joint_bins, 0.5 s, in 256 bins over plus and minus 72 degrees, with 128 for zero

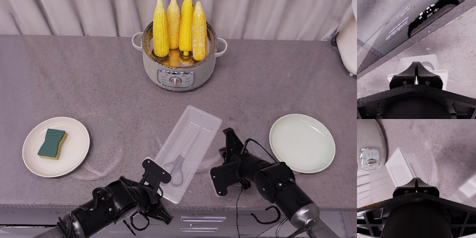R joints 25 79 -52 7 27 -98, 334 -137 109, 60 30 -74, -66 -33 -67, 0. L joints -50 85 -58 3 47 -15, 219 50 70, 28 -24 -93, 62 79 -2, 0. Camera 16 -8 856, 49 -1 -87, 0 -100 1

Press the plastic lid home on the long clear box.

128 128 128 128 128 128 0 124 119 137 129 128 124 0
